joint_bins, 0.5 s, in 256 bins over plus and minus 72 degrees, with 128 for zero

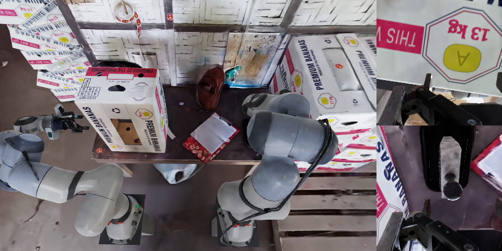R joints -9 6 -9 -145 22 165 -36, 487 -446 244, 25 0 -97, 3 100 1, 88. L joints -102 -68 146 -76 -26 68 -148, 435 535 261, 5 -100 0, 23 1 97, 88. Camera -137 -47 1293, 48 1 -88, 2 -100 0

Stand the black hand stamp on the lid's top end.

128 128 128 127 128 129 127 255 128 128 128 128 128 128 128 255
